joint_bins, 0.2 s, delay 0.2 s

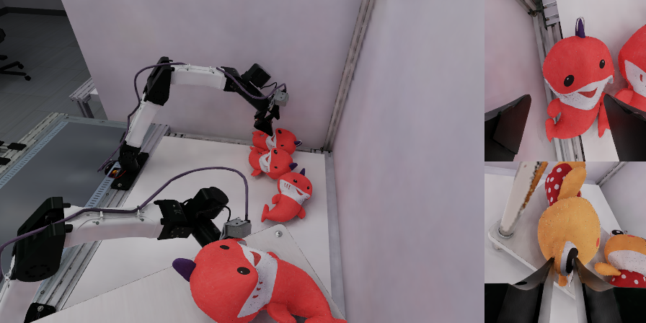R joints 37 127 100 -14 70 6, 498 -130 142, 77 -60 -23, -41 -73 54, 22. L joints 26 124 109 -29 21 32, 533 514 137, 76 -4 -65, -19 -97 -17, 90. Camera 561 -398 807, -12 71 -69, 99 17 0

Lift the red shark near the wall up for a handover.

128 129 131 124 129 130 0 128 128 128 128 128 128 255
